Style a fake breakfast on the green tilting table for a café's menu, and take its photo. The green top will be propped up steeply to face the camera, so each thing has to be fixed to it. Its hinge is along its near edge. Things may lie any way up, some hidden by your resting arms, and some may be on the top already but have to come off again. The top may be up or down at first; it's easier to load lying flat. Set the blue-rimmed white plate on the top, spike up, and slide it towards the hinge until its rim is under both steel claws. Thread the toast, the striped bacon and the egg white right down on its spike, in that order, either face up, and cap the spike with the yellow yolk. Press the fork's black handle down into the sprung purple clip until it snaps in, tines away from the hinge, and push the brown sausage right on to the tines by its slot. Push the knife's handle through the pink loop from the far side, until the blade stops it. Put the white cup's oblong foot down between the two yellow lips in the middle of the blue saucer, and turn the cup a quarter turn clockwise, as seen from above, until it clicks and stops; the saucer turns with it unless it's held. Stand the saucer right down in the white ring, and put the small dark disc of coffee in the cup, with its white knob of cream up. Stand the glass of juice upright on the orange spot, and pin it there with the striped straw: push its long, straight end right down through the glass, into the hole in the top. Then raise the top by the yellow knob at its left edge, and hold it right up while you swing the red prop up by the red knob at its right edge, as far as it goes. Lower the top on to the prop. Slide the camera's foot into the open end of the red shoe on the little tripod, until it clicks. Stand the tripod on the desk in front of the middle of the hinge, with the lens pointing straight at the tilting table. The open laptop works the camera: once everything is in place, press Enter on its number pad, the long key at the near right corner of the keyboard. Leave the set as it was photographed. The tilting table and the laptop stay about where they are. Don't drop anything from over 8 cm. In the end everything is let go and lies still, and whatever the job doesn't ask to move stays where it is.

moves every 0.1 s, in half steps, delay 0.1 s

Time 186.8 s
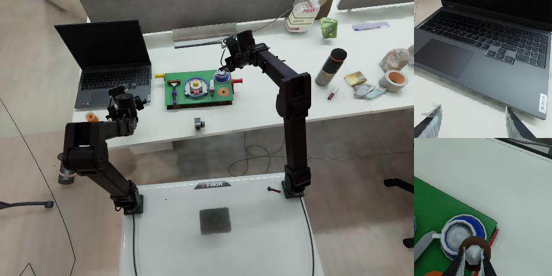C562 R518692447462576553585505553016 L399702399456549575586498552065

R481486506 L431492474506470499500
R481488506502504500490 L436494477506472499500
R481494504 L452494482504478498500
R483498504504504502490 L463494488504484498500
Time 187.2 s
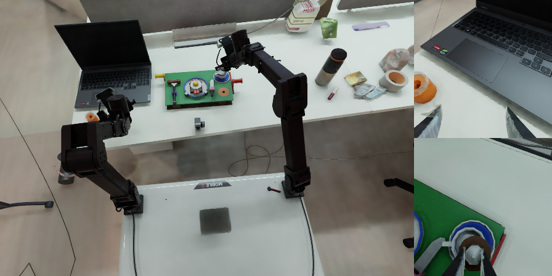C562 R514692447463576553585506552016 L388702393444549567576498565065

R489504507504504502490 L471494493504486498500
R495506509506504503490 L470492495506486499500
R499502508504504500490 L469492492506486499500
R501492508506504501490 L469494492506486501500
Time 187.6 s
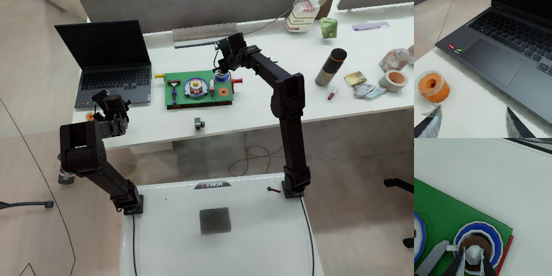C562 R512696446463576553586507551016 L384703391440549563571498570065

R501488508 L471494493504486500500
R501486508 L471492493506486501500
R501482508 L471492493506486499500
R501484508 L471494493506486499500
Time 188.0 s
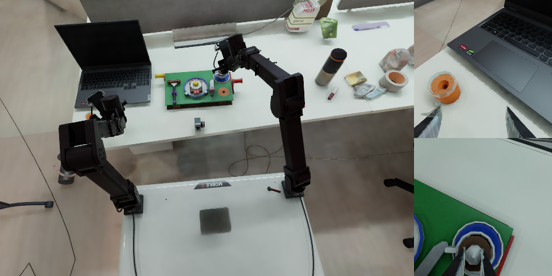C562 R512696447463576553586506550016 L380704389435549558566499575065

R501484506 L470494495506484501500
R500486504 L469496492504484500500
R500488504 L469496492504484500500
R500490502 L469498492506484501500
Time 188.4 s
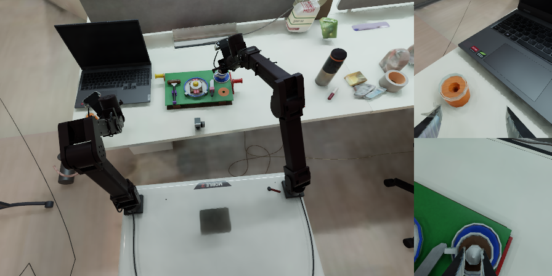C562 R512695447463575555586506550016 L376704387431549553560499580065

R500496500 L471500493506484501500
L470496495506484501500
L478490497506488501500
L480494498506488501500
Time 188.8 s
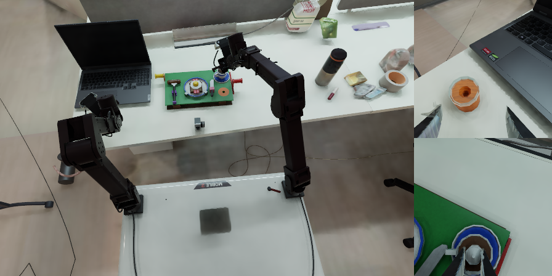C562 R512694447463575555586506550016 L372705386427549548554499584065

L480500498506488499500
L478500495504486500500
L480498498504486500500
L480500498506486501500
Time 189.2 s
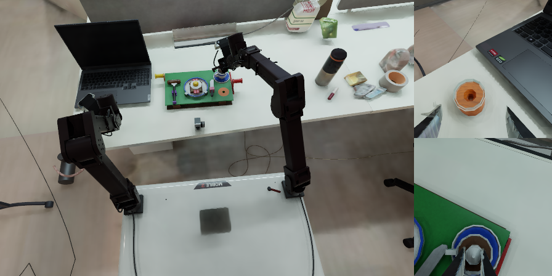C562 R512694447463575555586506550016 L370707386424550543549500587065

L480502498506486501500
L484496498506490501500
L490492499506494501500
L492490499506496501500
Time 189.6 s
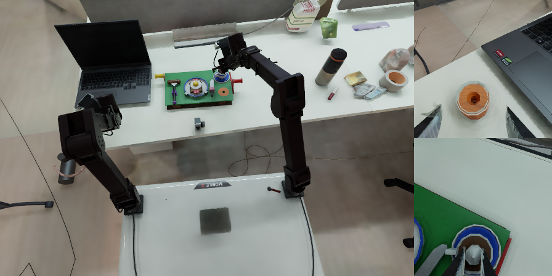C562 R512694447463575555586506550016 L369708385423550540546499589065

L492490499504496500500
L492490499504496500500
L492490499506496501500
L494492499504496500500
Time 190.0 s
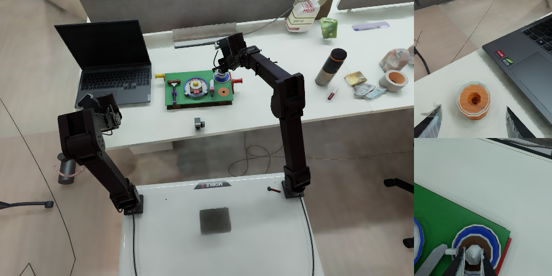C562 R512694447463575555586506550016 L368708385423550539545499589065

L496492502
L498496500
hold
hold
